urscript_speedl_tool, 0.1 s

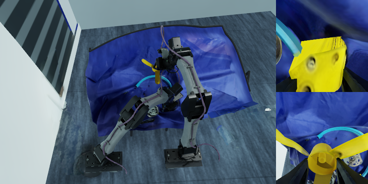R 115 729 602, -45 82 35, 89 37 28, 40. L 212 962 465, 26 95 19, 58 0 -81, 47. Camera 992, -1 86 51, 100 1 0

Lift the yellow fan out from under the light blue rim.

speedl(in_tool([0.002, -0.004, 0.000, 0.00, 0.00, 0.00]), a=5) # right
rq_move(153) # right
speedl(in_tool([-0.003, 0.001, 0.008, 0.00, 0.00, 0.00]), a=5) # left
rq_move(136) # left
